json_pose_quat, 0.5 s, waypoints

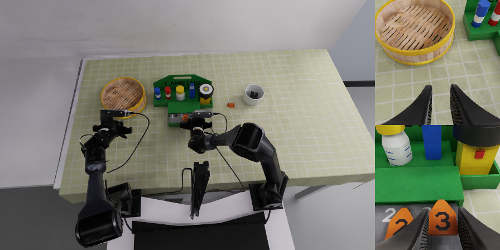R 362 -16 59, 87 -2 -49, -2 -100 -1, 27. L 269 303 187, 74 -9 -67, -12 -99 0, 17. Camera -196 48 991, 48 -2 -88, -5 -100 0
{"right": {"position": [0.362, -0.016, 0.059], "rotation": [0.003, 0.862, -0.011, 0.507], "gripper": 0.027}, "left": {"position": [0.269, 0.303, 0.187], "rotation": [0.023, 0.911, -0.054, 0.408], "gripper": 0.017}}

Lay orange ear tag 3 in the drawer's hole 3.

{"right": {"position": [0.361, -0.016, 0.053], "rotation": [0.005, 0.865, -0.006, 0.502], "gripper": 0.000}, "left": {"rotation": [0.024, 0.911, -0.054, 0.408]}}
